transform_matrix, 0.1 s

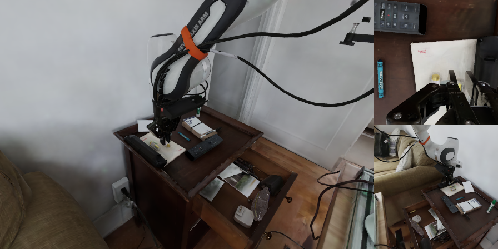R 618 120 329, -4 -2 -100, 0 100 -2, 19. Camera 217 459 732, 57 -63 -53, -71 -70 8
matrix: -0.999 -0.003 -0.040 0.618 -0.002 1.000 -0.016 0.120 0.040 -0.016 -0.999 0.329; gripper: 0.019

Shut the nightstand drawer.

matrix: -0.996 0.005 -0.092 0.508 0.005 1.000 -0.001 0.103 0.092 -0.002 -0.996 0.345; gripper: 0.012
